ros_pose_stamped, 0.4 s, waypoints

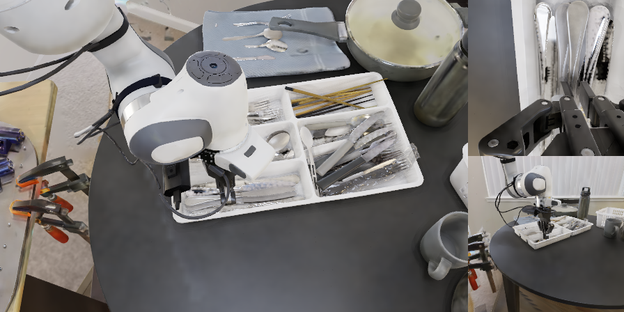R 508 48 32, 1 -10 -99, -7 99 -10, 15. Camera 517 -243 766, 1 45 -89, 100 -6 -2
pose: {position: {x: 0.5079, y: 0.0484, z: 0.0325}, orientation: {x: -0.033, y: 0.998, z: -0.052, w: 0.001}}
gripper: {position: 0.0151}

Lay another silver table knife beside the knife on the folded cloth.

pose: {position: {x: 0.5158, y: 0.0471, z: 0.0199}, orientation: {x: -0.031, y: 0.998, z: -0.052, w: 0.001}}
gripper: {position: 0.0154}
